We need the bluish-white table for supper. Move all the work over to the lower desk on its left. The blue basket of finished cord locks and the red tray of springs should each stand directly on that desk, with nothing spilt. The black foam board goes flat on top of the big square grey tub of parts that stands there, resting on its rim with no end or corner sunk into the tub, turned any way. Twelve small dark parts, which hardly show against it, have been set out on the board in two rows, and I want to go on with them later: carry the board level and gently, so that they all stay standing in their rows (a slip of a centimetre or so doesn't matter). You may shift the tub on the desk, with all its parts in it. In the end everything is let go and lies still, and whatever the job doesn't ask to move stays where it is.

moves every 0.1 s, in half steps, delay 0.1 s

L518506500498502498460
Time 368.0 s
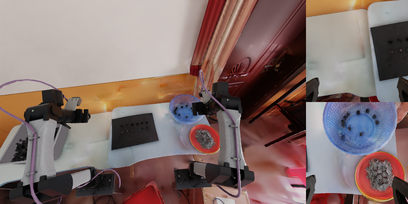C552 R568645349497588548600500506090 L401646337499588547600499503090

L538512501494504495460
L580526499491510491460
L611538498485510489477
L639550494481510486486
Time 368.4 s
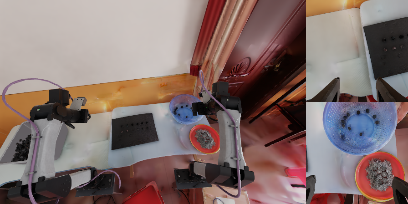C552 R568645349497588548600500506090 L409648338504589545600497496035

L649552495481508484500
L653556497481504484500
L653558499481500484500
L654556501483494484500
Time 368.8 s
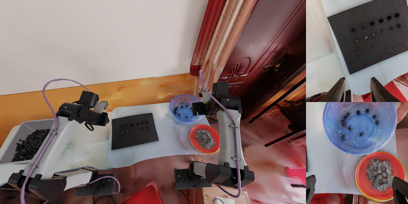C552 R568645349497588548600500506090 L436656336516593533598489483028

L656556502485490483500
L659556500487486483500
L661556500489484483500
L663554498490482481500
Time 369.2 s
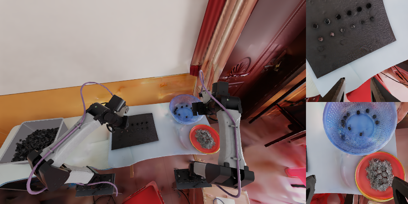C552 R568645349497588548600500506090 L466667333525594522596480481028

L665552498492478479500
L667546501492476477500
L673538501494474475500
L677536501494470473500
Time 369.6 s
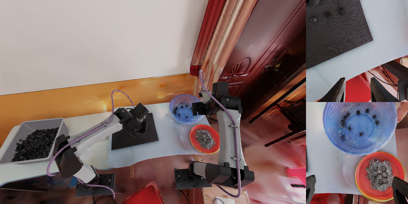C552 R568645349497588548600500506090 L489677330528594517595474486028

L677540497494468471500
L675544495492466471500
L673546495492466471500
L673548495491464469500
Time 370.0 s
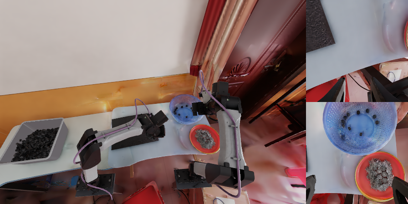C552 R568645349497588548600500506090 L516686327537592515593463497028

L673550493491464469500
L671554491489462469500
L671558491489462467500
L653564495491466469500
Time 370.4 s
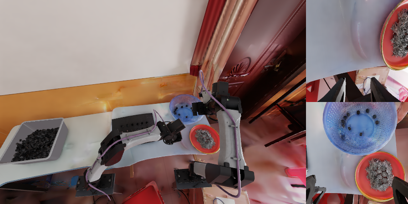C552 R568645349497588548600500506090 L547698323548586516586450514028

L635568500490470473500
L596556508494476481500
L565542514497482488500
L533520513499486492500
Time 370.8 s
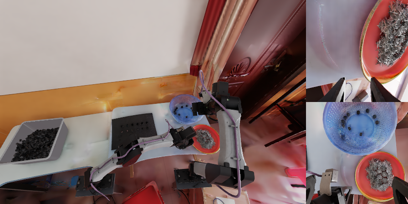C552 R568645349497588548600500506090 L563708322554583517579444524028

L517506512501490494500
L511500507502494496500
L510502505
L508502505
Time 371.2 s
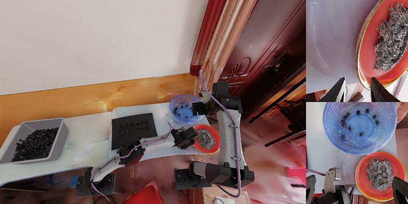C552 R568645349497588548600500506090 L565710323555582518577442528028

L508502505
L508504503
L504506500
L500508498
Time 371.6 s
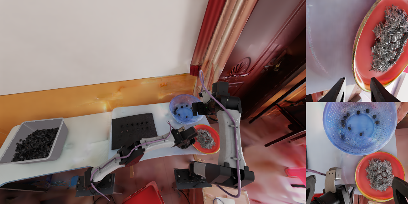C552 R568645349497588548600500506090 L566709324555581520576441528028

L500506498
hold
hold
hold
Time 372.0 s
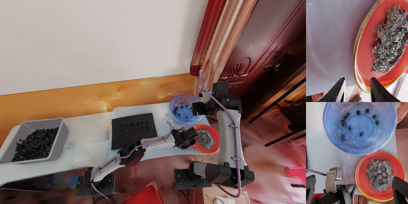C552 R568645349497588548600500506090 L566710324555581520576441528028

hold
hold
L506512503
L514524505498500502500
L514524505
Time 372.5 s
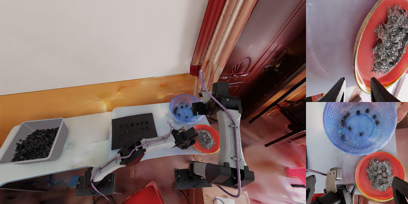C552 R568645349497588548600500506090 L567711324555581520576441528028

L510528503
L502528500497500508500
L504524500497500506500
L502522500497500506500
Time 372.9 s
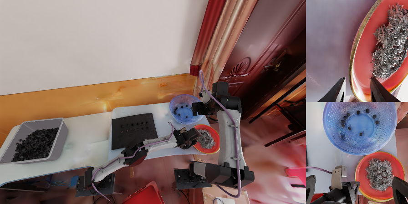C552 R568645349497588548600500506090 L571714325556580521575440528028

L494522497497500508500
L494520499497500506500
L496520500497500506500
L500520500
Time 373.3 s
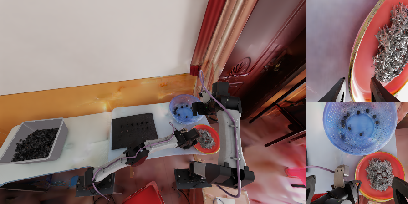C552 R568645349497588548600500506090 L572716326556581520576441528028

L500518500
L494516497497500506500
L490514497497500508500
L490508497497500506500
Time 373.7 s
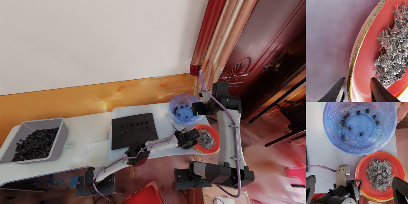C552 R568645349497588548600500506090 L573718326556581520576441528028

L492506497
L488508495497500506500
L488508497497500506500
L490508497
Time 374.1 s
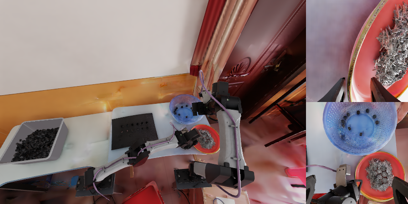C552 R568645349497588548600500506090 L573718326555581520576441528028

L492506497
L496504498
hold
hold
